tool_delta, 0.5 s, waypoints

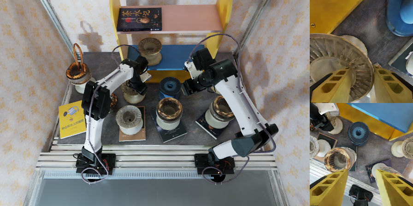R 163 667 448, -16 92 35, 90 0 43, 56. L -102 865 560, 7 99 8, 80 -1 -60, 37. Camera 949, -1 87 48, 100 1 0

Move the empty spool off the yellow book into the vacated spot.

R500500500500500500501 L499500502500500500519
